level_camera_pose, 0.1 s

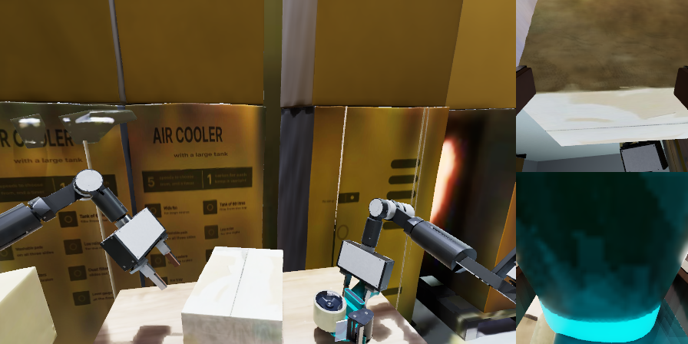R 284 542 624, -22 96 -15, 56 0 -83, 54. L -226 392 550, 57 82 0, 8 -6 99, 74. Base. Camera 623, 0 23 97, 100 0 0
R571636406478596485556500417054 L444598387557582500508494599074 B500500500

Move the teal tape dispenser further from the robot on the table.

R571637408477596488547500412012
